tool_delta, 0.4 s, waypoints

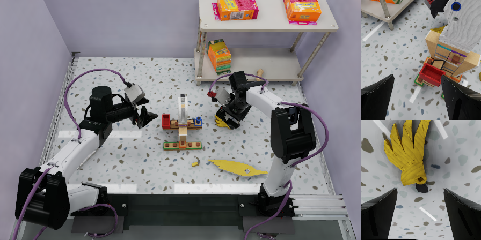R 242 922 519, -14 98 17, 58 -6 81, 70. L -104 763 480, 83 25 49, 51 0 -86, 72. Camera 961, 0 87 49, 100 -1 0

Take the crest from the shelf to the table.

R505489519506504499501 L500500500500500500501
